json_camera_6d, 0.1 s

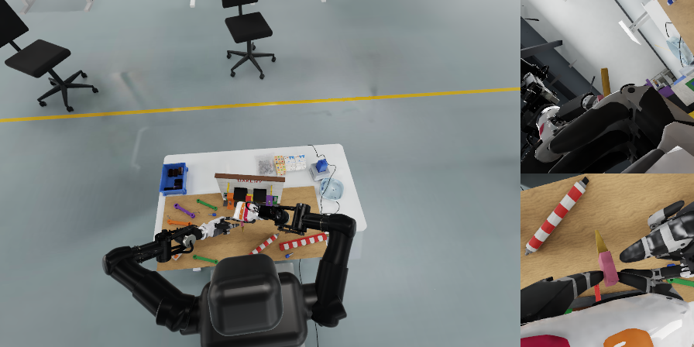R -82 224 1098, -10 54 84, -98 -19 1, 10, tips -24 128 186, -25 162 193, -32 130 140, -50 131 137, -69 135 136. L -102 227 1093, 99 -11 0, -3 -23 97, 34, tips 25 120 190, 26 174 196, 33 132 138, 50 134 137, 68 137 134. Camera 1314, 0 -49 -87
{"right": {"position": [-0.082, 0.224, 1.098], "rotation": [-0.166, 0.820, -0.548, -0.981, -0.192, 0.009], "gripper": 0.010, "thumb": [-0.024, 0.128, 0.186], "index": [-0.025, 0.162, 0.193], "middle": [-0.032, 0.130, 0.140], "ring": [-0.050, 0.131, 0.137], "little": [-0.069, 0.135, 0.136]}, "left": {"position": [-0.102, 0.227, 1.093], "rotation": [0.108, 0.966, 0.235, -0.026, -0.233, 0.972], "gripper": 0.034, "thumb": [0.025, 0.120, 0.190], "index": [0.026, 0.174, 0.196], "middle": [0.033, 0.132, 0.138], "ring": [0.050, 0.134, 0.137], "little": [0.068, 0.137, 0.134]}}

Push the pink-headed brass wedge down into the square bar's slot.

{"right": {"position": [-0.082, 0.224, 1.098], "rotation": [-0.166, 0.820, -0.548, -0.981, -0.192, 0.010], "gripper": 0.000, "thumb": [-0.024, 0.128, 0.186], "index": [-0.026, 0.162, 0.193], "middle": [-0.032, 0.130, 0.140], "ring": [-0.050, 0.131, 0.137], "little": [-0.069, 0.135, 0.136]}, "left": {"position": [-0.098, 0.225, 1.093], "rotation": [0.083, 0.965, 0.249, -0.005, -0.250, 0.968], "gripper": 0.032, "thumb": [0.025, 0.120, 0.191], "index": [0.026, 0.174, 0.196], "middle": [0.033, 0.132, 0.138], "ring": [0.050, 0.134, 0.137], "little": [0.068, 0.137, 0.134]}}
